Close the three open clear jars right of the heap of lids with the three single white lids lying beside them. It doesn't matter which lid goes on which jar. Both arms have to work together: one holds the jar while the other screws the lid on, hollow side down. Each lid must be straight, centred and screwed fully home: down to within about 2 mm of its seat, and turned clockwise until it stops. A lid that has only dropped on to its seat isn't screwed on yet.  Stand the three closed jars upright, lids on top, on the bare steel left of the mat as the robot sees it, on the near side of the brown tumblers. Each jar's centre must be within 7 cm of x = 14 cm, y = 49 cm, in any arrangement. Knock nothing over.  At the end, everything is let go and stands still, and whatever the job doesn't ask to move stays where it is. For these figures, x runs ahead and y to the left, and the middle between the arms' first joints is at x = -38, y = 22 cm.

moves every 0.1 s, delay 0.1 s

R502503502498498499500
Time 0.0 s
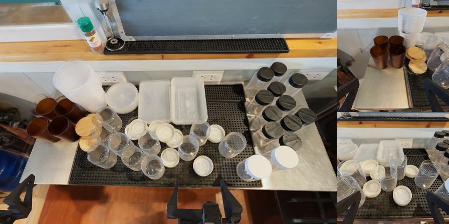C562 R517603262500536593600500499099e528628153 L403601264501534594600502498099e389628155

R504504504496496498500 L498502499
R509511508492492497500 L498502499
R515514513490489496500
R522515516489489494500
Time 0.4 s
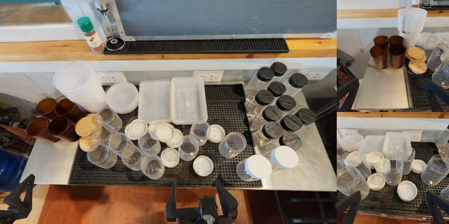C562 R515608263490545589599501510099e533627154 L403601264501534594600502498099e389628155

R521517516488489494500
R519518516488489495485
R518516515489490495485
R515511512493494496492
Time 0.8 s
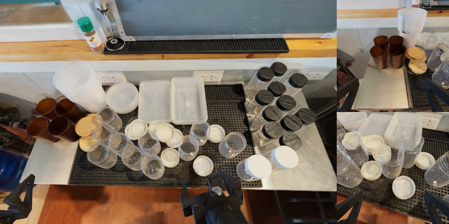C562 R522616267477563575595499530083e547621161 L403601264501534594600502498099e389628155

R512508510494495497500
R506508508494494498500
R509506509495495497500
R509504508496496498500
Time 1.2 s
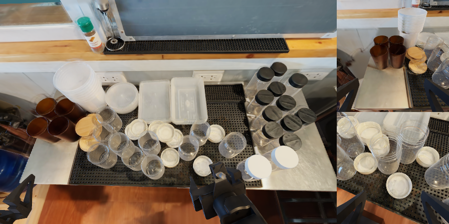C562 R524620269473569567593500537083e553617166 L403601264501534594600502498099e389628155

R507504507497496498500
R506501506498498498500
R506501506498498498500
R505501506498496498500e515488509
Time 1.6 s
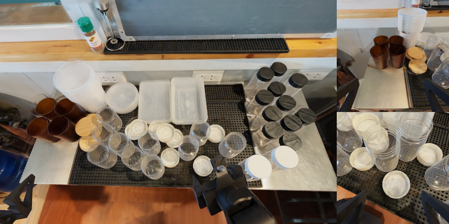C562 R525622270471572563591501541083e556615168 L403601264501534594600502498099e389628155

R507502507497497498500e517487510
R509501505499499497500
R504498505
R502498503
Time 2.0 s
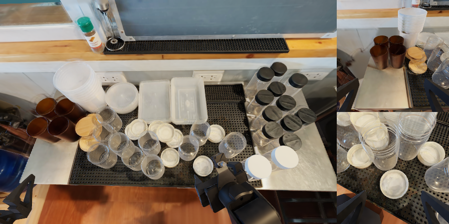C562 R526623271470575559590501544083e559613170 L403601264501534594600502498099e389628155

R502498503
R503498503
R502497503
R503497502
R502497502
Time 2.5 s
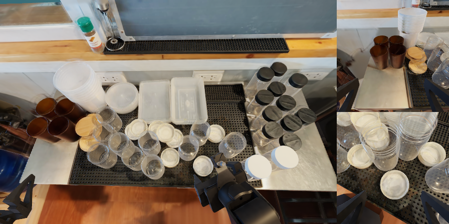C562 R526623271470575559590501544083e559612170 L403601264501534594600502498099e389628155

R502499501
hold
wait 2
R498510505
R496518508
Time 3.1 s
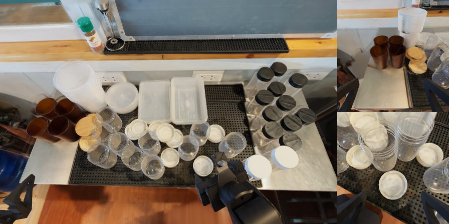C562 R526623272470574561590500544083e560612171 L403601264501534594600502498099e389628155

R496518505
R494517504
R492515505
R490516505
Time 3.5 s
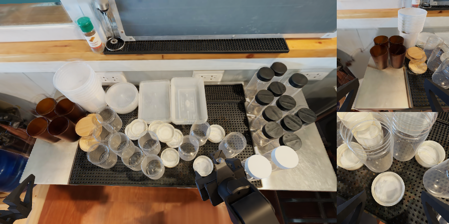C562 R528628274472575561590499543083e560612171 L403601264501534594600502498099e389628155

R490513504
R492508503
R492507502
R492507503
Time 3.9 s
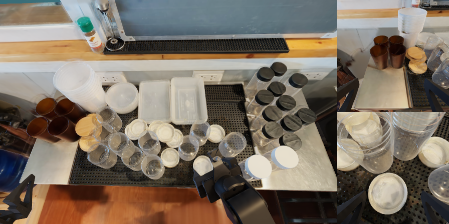C562 R527632276472575560590499543083e559612172 L403601264501534594600502498099e389628155

R490509503
R490509503
R491507502
R492504501
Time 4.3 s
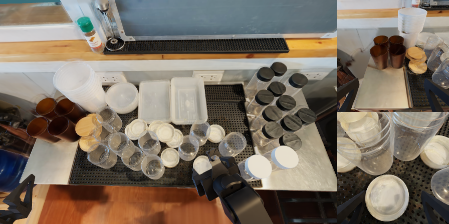C562 R526635277472575560590499543083e558613173 L403601264501534594600502498099e389628155

R493502501
R492501501
R492501500
R492501500
R494501500
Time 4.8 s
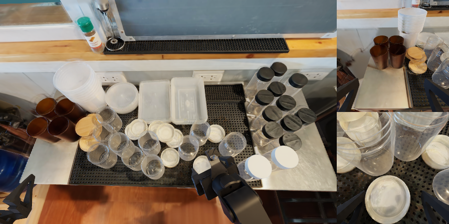C562 R525635277471575560590500543083e557613173 L403601264501534594600502498099e389628155

R497501500
hold
hold
hold
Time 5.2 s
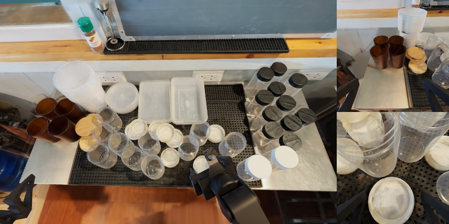C562 R524635277471575560590500544083e557613173 L403601264501534594600502498099e389628155

hold
hold
R500500500500500500463
R500500500500500500463
R500500500500500500476
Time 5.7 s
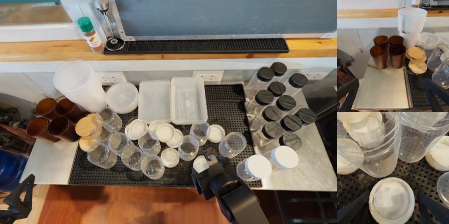C562 R524635277471575560590500544065e556613173 L403601264501534594600502498099e389628155

R500500500500500500487
R500500499500500500487
R500500499500500500487
R500500500 L501491500501502500500
L501483500502504501500
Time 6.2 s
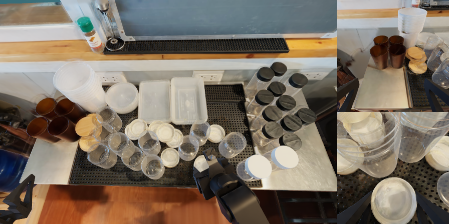C562 R524635277471575560590500544060e556613173 L403602264502535594600501497099e388627155

R501495498 L502470500504508503500
R502489496 L505458502507511504500
R502490497 L500467503507506504500
R503478495501499504490 L506477502506507503500
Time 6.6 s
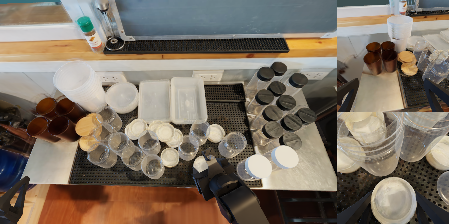C562 R524634276471575559590500544060e557613173 L406592264512531594599504486099e383626158

R506468490500500506490 L516483500505512503500
R510466493502501504490 L512484501506510503500
R511465493503500507490 L514480502507510503500
R510464490501500511490 L520482501506513503500
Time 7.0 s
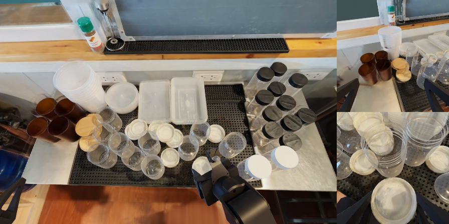C562 R522625274463572558588508546060e557613173 L411587264525526593596507473099e378624162

R511467492502501508490 L516483502506511504500
R503472494502500511490 L516482503506511504500
R493476494501499516490e508496495 L523481502507515504500
R489478496501499517490e504498496 L525481504508517505500
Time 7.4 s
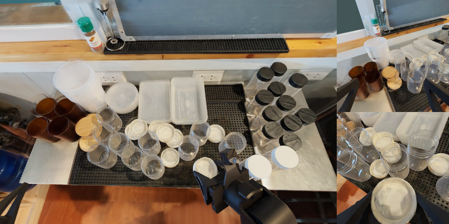C562 R521613271449563558585524547060e558613172 L420580263541519589589513456099e374621166

R486482494501498516490 L523484505507517505500
R484484495501499518490 L522492505507516505500
R480484496500499519490 L521496505507516504500
R479483496500498520490e489507498 L521502504505517504500
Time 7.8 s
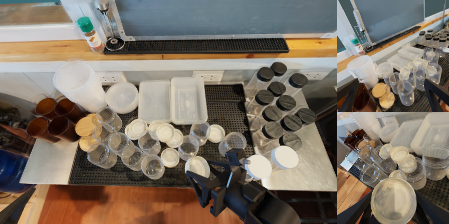C562 R513605270432546557574546550060e556614171 L432574263565510576572525435099e367616175

R480481496501498520490e490506498 L519503506506516505500
R483485496500498518490 L519502506506516505486
R478485495500498520490 L520503506506516505486
R480484496500499520490 L520502506506516504493
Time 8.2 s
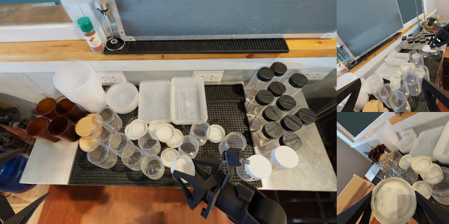C562 R504597269420525555556564553060e550618172 L442573262582507557552536422084e364611183

R482483496500499519490 L519503507506516504500
R482482496501499519490 L519503507506516505500
R481482496501498520490 L519503508506516505500
R481483496500498520490 L520502507506516505500
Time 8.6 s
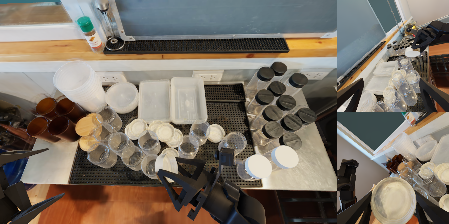C562 R496591269416505553539574555060e541621172 L450573262592506538532545416085e364606192

R482484497500499520490 L521501507506515504500
R483484496500499520490 L524501506506515503500
R482486496499498520490 L528499504505516502500
R483486497499498520490 L530500506503511502500
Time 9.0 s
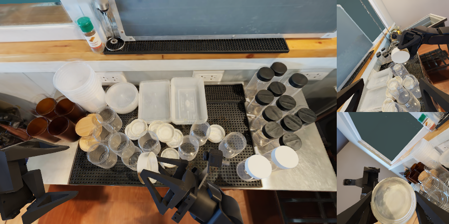C562 R486582267416478550512582557060e528625172 L459575263599509514506556417085e368600204

R484486498499499519490 L529500507502506501500
R491494498499499512490 L522502503501503500500
R492498498499499508490 L518502501
R493498499499500507490 L516501502
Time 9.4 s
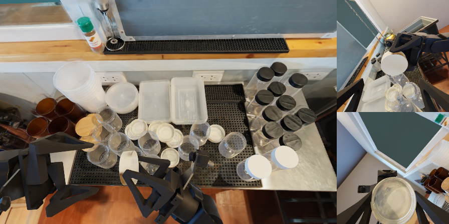C562 R481577267421463549497582557060e518627172 L467575264599509509502557418085e375599210

R490497498499499508490e499501497 L518501502
R492498498499499507490e505500497 L517500502
R492503497499498503490 L513500503
R501505499 L507499503
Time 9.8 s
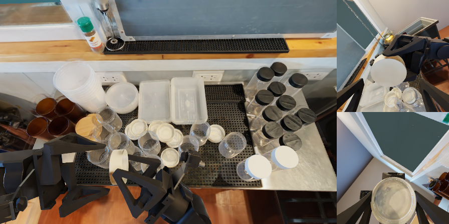C562 R477574267425455548488581558060e516627172 L473576264599509508502557418085e378599211

R500505499 L507499502
R497504499e511500498 L507499502
R494503499498500501490e513499498 L510499502
R494505497 L510499502
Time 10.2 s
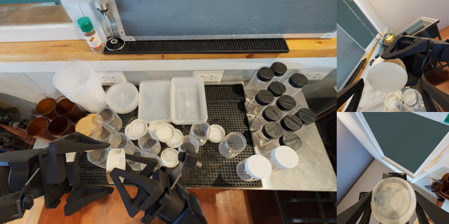C562 R474573267426454548487581557060e517627172 L474576264599509508502557418085e380599212

R499504497 L508499502
R502504498 L505499501
R503503498 L503499501
R503503499 L503499501
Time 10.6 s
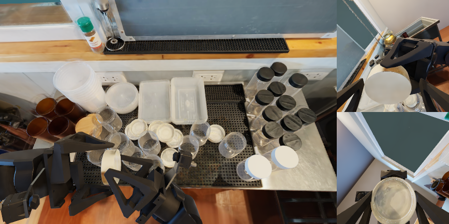C562 R474574267426454548487581557060e518627172 L475576264599509508502557418085e381599212

R503503498 L503499501
R503503498 L503499501
R503502499 L502499501
R502501500
hold
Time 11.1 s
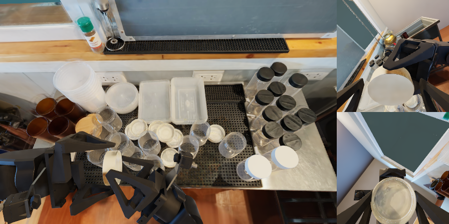C562 R474575266425455549487582556060e519627172 L476576265599509508501557418085e381599213

hold
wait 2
L500500500500500500461
L500500500500500500461
L500500500500500500474
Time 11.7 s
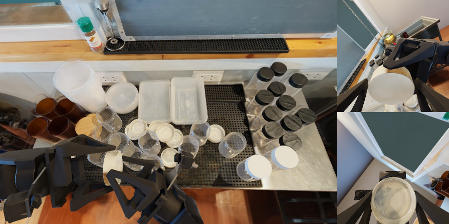C562 R474575266425455549487582556060e519627172 L476576265599510508501557418060e381599213

L500500500500500500487
L500500500500500500487
L500500500500500500487
R500500500500500500521
R500500500500500500521
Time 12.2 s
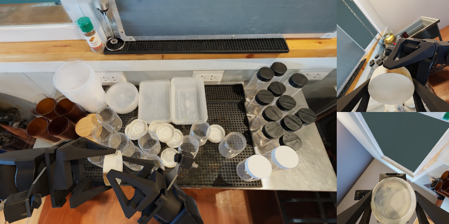C562 R474575266425455549487582556061e519627172 L476576265599510508501557418060e381599213

R500500500500500500516
hold
hold
hold
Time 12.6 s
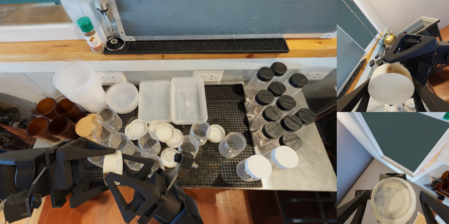C562 R474575266425455549487582556079e519627171 L476576265599510508501557418060e381599213

hold
R507504495
R514508491
R524516488500502498500 L498499500497500500490
R530520487500503497500 L497498500495499501490
R526516491500504498500 L496497501496499500490
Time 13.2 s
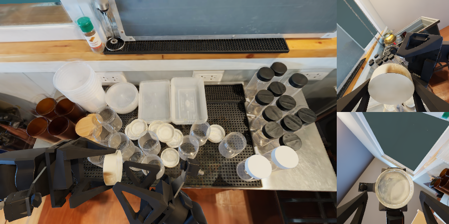C562 R479578262425455548487581557079e522627167 L476576265599511509501555417060e381599213

R520514498500507493500 L491495500491497500490
R516512502502510489500e512499491 L486494500485495501490
R518512505503513485500 L484497502484493503490
R518514506502514484500 L483500501484493503490
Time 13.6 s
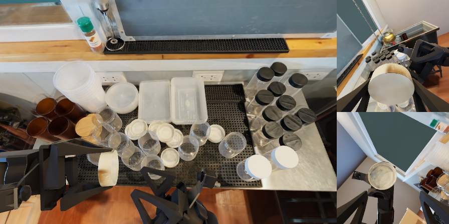C562 R486585262425466556507581559079e528627162 L474572265599512512506536407060e380599213

R516512506503513486500 L489501501485494504490
R515511505503513486500 L495499500484495503490
R516513507502514485500 L498498501484495503490
R516511505503513485500 L498496501484495502490
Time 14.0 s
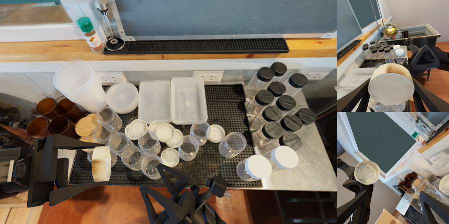C562 R491590264430479569535574558079e530627159 L472572266597520516514512402060e377597213

R517511506503513485500 L498496502484495502490
R517511506502514485500 L499496502484495502490
R516511506502513486494 L500494501485495502490
R515511505503513486494 L501493500485496502490
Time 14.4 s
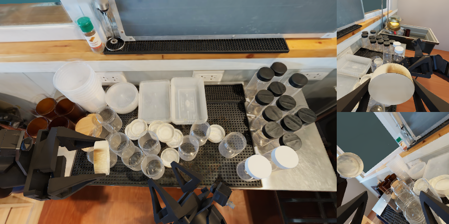C562 R496595267440491580560561552077e531627157 L471572269594528519523487404060e377596214

R516512506503513485500 L503492499484496501490
R516512505502513486500 L505492500485496500490
R516512505502513486500 L505491499485496500490
R515511505503513486500 L503491500484495500490
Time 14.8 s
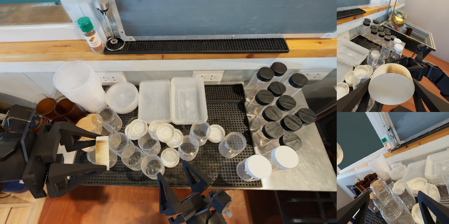C562 R502600270455499589580543541073e531627154 L472571271591536518532463413060e380595216

R514511505502513486500 L503489500485496500490
R512512505502513487500 L502489501485496500490
R509511505503513487500 L502489502484495500490e501487511
R508513505502512488500 L502489502484495500490e498484512
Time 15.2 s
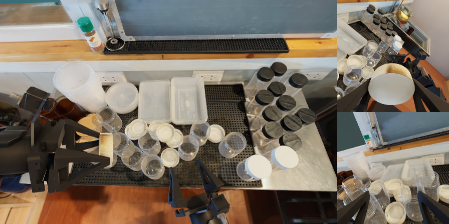C562 R510603272472503596594523526073e531627153 L473570272590541515538445426060e383593219

R505512504501511489500 L501493502487496502490
R505513504501510490500 L500494501487496501490
R501511503501506493500 L500498500490497501490
R500513503499505495500 L503494501489497500490e496484510
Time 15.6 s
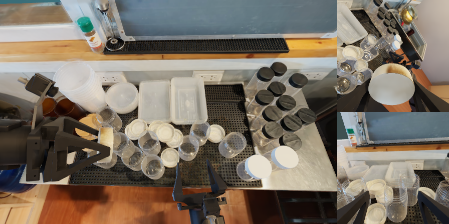C562 R514605274488503599599505512073e528628152 L474568273588546513544432442060e384588223

R501512503499505495500 L503494502484496500490e496479512
R498509501499503499500 L498495506485494504490
R496507500 L495497508483493502490
R496506500 L499498505483495501490
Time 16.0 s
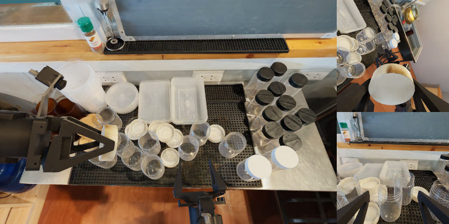C562 R515607274493503600600499507073e527628152 L475566274586551508550421464060e385581228

R496506500 L502496505483495501490e501480511
R497506500 L503494504488497500490e497479510
R497506500 L498496506494497502490
R498505500 L495502504495498501490
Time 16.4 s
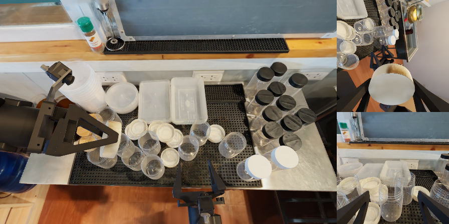C562 R515608274493503600600501507073e526628152 L477563275585552502552416481060e386576231

R499503500 L496505502
L497502500
L497501500
L497501500
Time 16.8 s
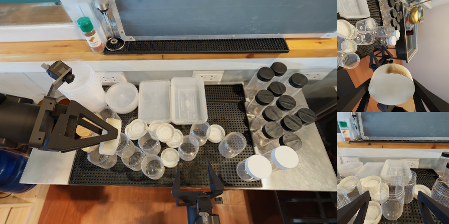C562 R514609274493504600600501507073e526629152 L477564276585553502552416483060e386575231

L497501500
L497501500
L497501501
L498501500
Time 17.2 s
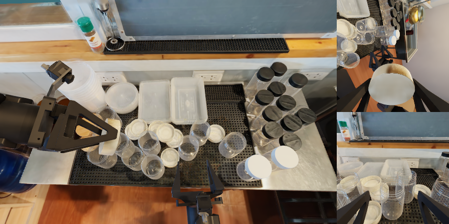C562 R514609274493504600600501507073e526629152 L476564276585553502552416483060e386575231

hold
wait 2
R499507507
R498514514
R496520520
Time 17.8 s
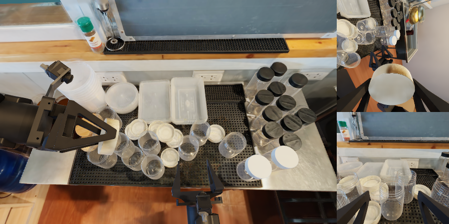C562 R514611275494504600600500506073e525629153 L476564276585553502552416483060e386575231

R494517523
R495507517
R497507514
R498506514
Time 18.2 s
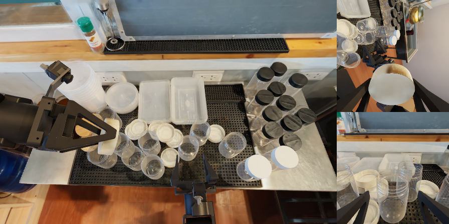C562 R514619281494505600600501506073e525628157 L476564276585553502552416483060e386575231

R498504513
R497502512
R497501511
R497501512
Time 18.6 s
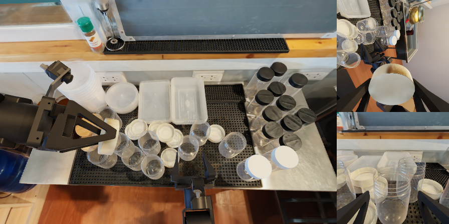C562 R513622284494505600600501506073e525628159 L476564276585553502552416483060e386575231

R497500511
R498498508
R497497508
R498497509
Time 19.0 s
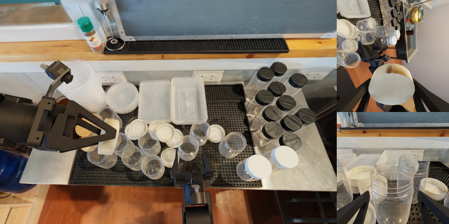C562 R513624286494506600600501506073e525628162 L476564276585553502552416483060e386575231

R497498510
R498498509
R498496506
R498494505
